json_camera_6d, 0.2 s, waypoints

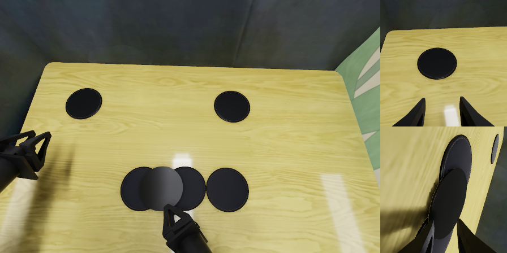R -46 204 471, -51 -41 76, -32 -73 -61, 25. L -347 22 447, 13 -62 78, 99 13 -7, 38. Camera 547, 0 -40 -92
{"right": {"position": [-0.046, 0.204, 0.471], "rotation": [-0.802, 0.549, -0.236, -0.318, -0.727, -0.608], "gripper": 0.025}, "left": {"position": [-0.347, 0.022, 0.447], "rotation": [0.057, -0.778, -0.626, 0.990, 0.125, -0.065], "gripper": 0.038}}

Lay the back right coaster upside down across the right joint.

{"right": {"position": [-0.038, 0.209, 0.462], "rotation": [-0.801, 0.549, -0.239, -0.321, -0.731, -0.602], "gripper": 0.026}, "left": {"position": [-0.348, 0.019, 0.447], "rotation": [0.061, -0.775, -0.629, 0.990, 0.128, -0.062], "gripper": 0.038}}
